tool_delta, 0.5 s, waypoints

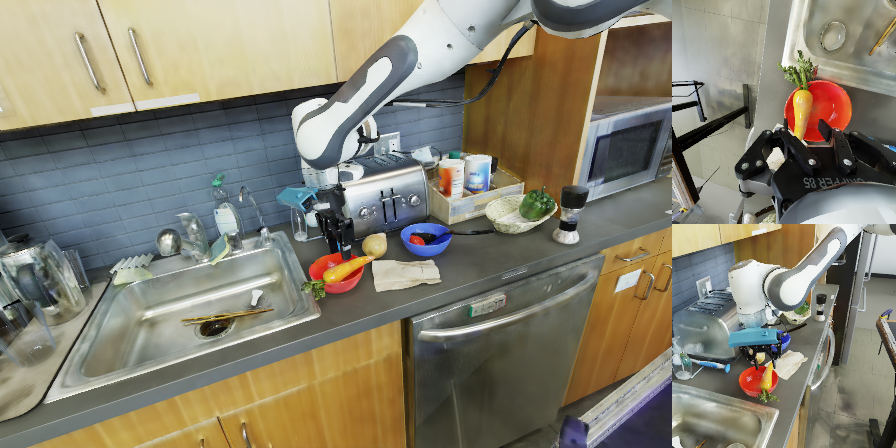R -38 393 676, 8 99 -13, -51 16 85, 57. Camera 493, -5 42 90, 99 12 0

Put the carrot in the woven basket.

R502505549498501500499
